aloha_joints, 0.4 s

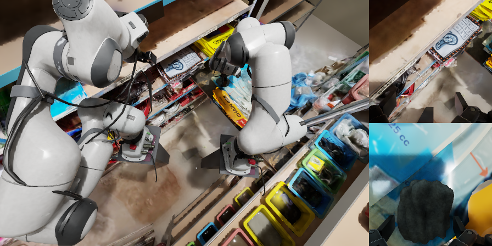R joints 25 50 -14 -113 33 160 70, 566 -229 193, 0 -1 -100, -100 -8 0, 88. L joints -9 -89 -11 -168 -6 105 -11, 241 236 697, 45 0 -89, -1 -100 -1, 88. Camera -167 12 1167, 32 2 -95, 12 -99 2
[-0.152, -1.547, -0.196, -2.926, -0.101, 1.841, -0.196, 1.00, 0.438, 0.880, -0.242, -1.974, 0.568, 2.796, 1.218, 1.00]

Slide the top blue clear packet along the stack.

[-0.152, -1.547, -0.196, -2.926, -0.101, 1.841, -0.196, 1.00, 0.496, 0.757, -0.324, -2.033, 0.553, 2.723, 1.255, 0.98]
